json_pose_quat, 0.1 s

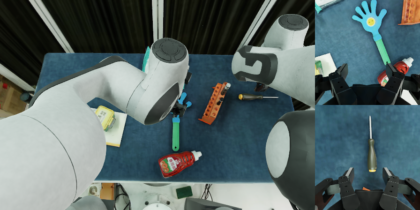R 542 -361 137, 2 -16 -99, -100 -6 -1, 55. L 367 2 209, 0 0 -100, -37 -93 0, 72. Camera 118 8 866, 37 3 -93, 8 -100 0
{"right": {"position": [0.542, -0.361, 0.137], "rotation": [0.053, 0.726, -0.683, 0.060], "gripper": 0.055}, "left": {"position": [0.367, 0.002, 0.209], "rotation": [0.001, 0.982, -0.189, -0.001], "gripper": 0.072}}

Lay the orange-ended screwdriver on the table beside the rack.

{"right": {"position": [0.535, -0.357, 0.149], "rotation": [0.051, 0.730, -0.680, 0.052]}, "left": {"position": [0.369, 0.001, 0.210], "rotation": [0.001, 0.982, -0.189, 0.001]}}
